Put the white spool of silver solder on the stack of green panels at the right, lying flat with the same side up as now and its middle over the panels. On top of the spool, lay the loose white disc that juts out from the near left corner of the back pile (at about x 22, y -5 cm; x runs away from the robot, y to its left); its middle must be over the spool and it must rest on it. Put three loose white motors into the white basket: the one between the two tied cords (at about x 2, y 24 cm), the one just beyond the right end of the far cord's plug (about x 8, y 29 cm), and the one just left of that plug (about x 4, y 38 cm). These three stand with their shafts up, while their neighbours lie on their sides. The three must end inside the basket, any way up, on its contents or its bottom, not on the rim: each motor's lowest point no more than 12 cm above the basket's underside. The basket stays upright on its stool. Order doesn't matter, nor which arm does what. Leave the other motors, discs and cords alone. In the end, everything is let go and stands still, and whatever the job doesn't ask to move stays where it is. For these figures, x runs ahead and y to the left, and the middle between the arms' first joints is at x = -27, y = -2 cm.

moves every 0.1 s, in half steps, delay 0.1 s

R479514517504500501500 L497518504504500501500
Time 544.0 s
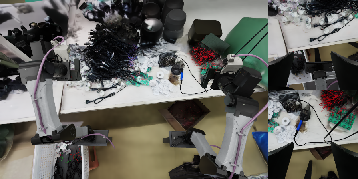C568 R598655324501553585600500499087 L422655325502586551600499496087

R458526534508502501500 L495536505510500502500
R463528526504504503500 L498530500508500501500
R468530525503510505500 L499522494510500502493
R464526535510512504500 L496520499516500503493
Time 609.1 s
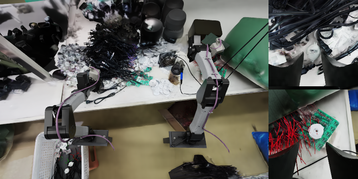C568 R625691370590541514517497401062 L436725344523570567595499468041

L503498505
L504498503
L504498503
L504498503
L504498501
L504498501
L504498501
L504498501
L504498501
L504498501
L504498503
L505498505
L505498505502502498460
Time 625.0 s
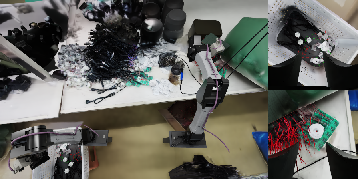C568 R625691370590541514517497401062 L349747220451573452431500572050

hold
hold
hold
hold
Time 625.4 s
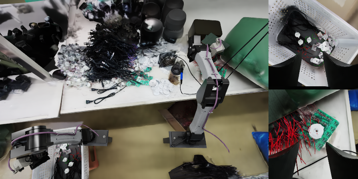C568 R625691370590541514517497401062 L349747220451573452431500572050

hold
hold
hold
hold
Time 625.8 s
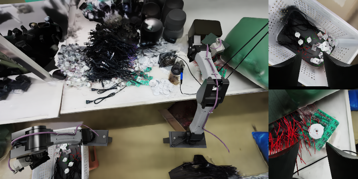C568 R625691370590541514517497401062 L349747220451573452431500572050

hold
hold
hold
hold
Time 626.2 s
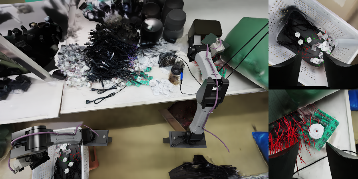C568 R625691370590541514517497401062 L349747220451573452431500572050

done
